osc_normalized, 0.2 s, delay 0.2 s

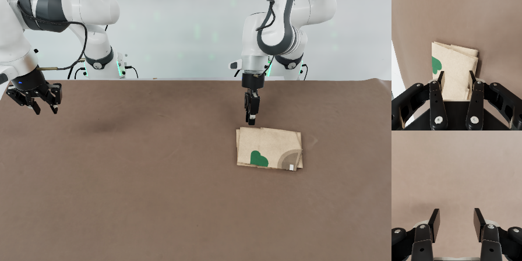R 466 -444 204, 0 1 -100, 4 -100 -1, 46. L 402 182 64, 64 -3 -77, -76 3 -64, 47. Camera 1050 -41 877, -60 3 -80, 3 100 2

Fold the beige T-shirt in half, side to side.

[0.000, 0.000, 0.000, 0.000, 0.000, 0.000, -0.05, -0.086, -0.006, 0.163, 0.000, 0.079, -0.003, -0.05]
